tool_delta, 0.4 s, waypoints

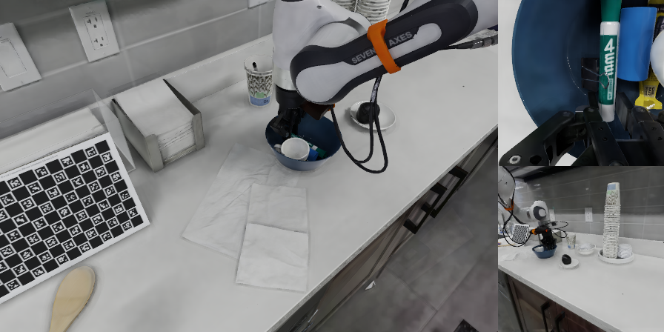R 108 559 617, 7 99 8, -61 11 -78, 25. Camera 592, 1 74 67, 100 -1 0

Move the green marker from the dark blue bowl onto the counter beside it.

R501500501500500500475
